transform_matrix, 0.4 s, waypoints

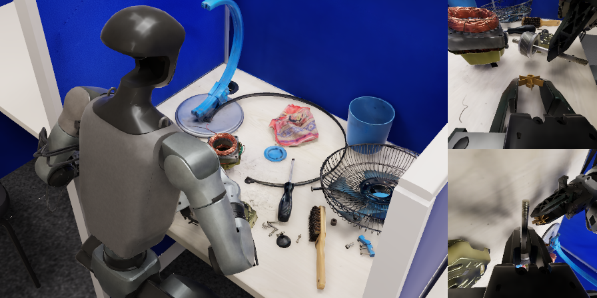R 135 -3 43, 23 58 -78, 14 77 62, 8. L 152 55 23, 37 -85 -39, -92 -40 -1, 32. Camera -477 -667 992, 54 50 -67, 68 -73 0
right matrix: -0.964 0.141 0.226 0.135 0.250 0.772 0.584 -0.003 -0.092 0.620 -0.779 0.043; gripper: 0.008
left matrix: 0.146 -0.918 0.368 0.152 -0.359 -0.396 -0.845 0.055 0.922 -0.009 -0.387 0.023; gripper: 0.032

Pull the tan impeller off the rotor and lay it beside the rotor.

right matrix: -0.960 0.160 0.228 0.130 0.268 0.754 0.599 -0.002 -0.076 0.637 -0.767 0.028; gripper: 0.000
left matrix: 0.154 -0.916 0.371 0.151 -0.361 -0.402 -0.842 0.055 0.920 -0.005 -0.392 0.016; gripper: 0.000
